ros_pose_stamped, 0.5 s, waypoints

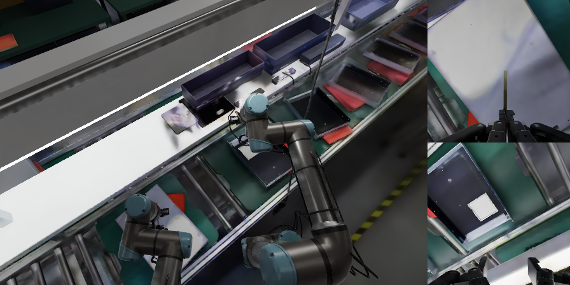R 507 -448 421, 35 -24 -91, 57 82 0, 55. L 441 88 248, 12 -6 -99, 46 89 0, 4. Camera 99 38 1269, 41 -32 -86, -61 -79 0
right_pose: {position: {x: 0.5074, y: -0.4482, z: 0.4208}, orientation: {x: 0.291, y: 0.932, z: -0.065, w: 0.207}}
right_gripper: {position: 0.0553}
left_pose: {position: {x: 0.4405, y: 0.0878, z: 0.2481}, orientation: {x: 0.235, y: 0.970, z: -0.015, w: 0.065}}
left_gripper: {position: 0.0039}

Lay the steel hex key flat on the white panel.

right_pose: {position: {x: 0.5074, y: -0.4484, z: 0.4210}, orientation: {x: 0.291, y: 0.932, z: -0.065, w: 0.207}}
right_gripper: {position: 0.0551}
left_pose: {position: {x: 0.4284, y: 0.1370, z: 0.1269}, orientation: {x: 0.236, y: 0.969, z: -0.016, w: 0.066}}
left_gripper: {position: 0.0002}
